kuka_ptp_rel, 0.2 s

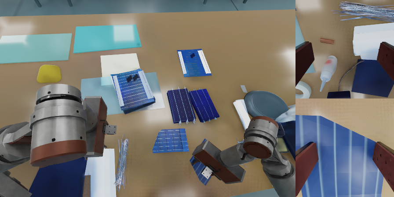R joints 127 -83 -125 -92 42 118 -89, 302 -141 18, -15 14 -98, 69 72 0, 62. L joints -129 -76 148 -117 -47 119 13, 420 249 168, 1 -1 -100, -100 0 -1, 71. Camera 311 125 676, 44 -6 -89, -4 -100 5

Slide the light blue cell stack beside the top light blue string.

R: PTP_REL {A1 -0.11, A2 -0.13, A3 0.02, A4 -0.02, A5 -0.10, A6 -0.13, A7 0.22}
R: GRIP(62.4)
L: GRIP(69.7)
